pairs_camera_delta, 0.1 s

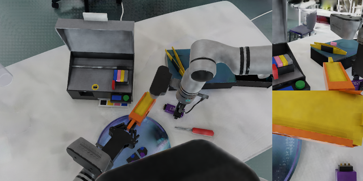R 150 74 746, 1 42 91, 35 -85 40, 28. L -14 108 631, 51 -55 67, 85 46 -27, 10. Camera 725, 0 -42 -91

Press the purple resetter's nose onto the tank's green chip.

R: position x=-1 y=-1 z=-1 rotation rx=+0.0 ry=+0.0 rz=+0.1 grip=-13 | L: position x=+0 y=+0 z=+0 grip=-10
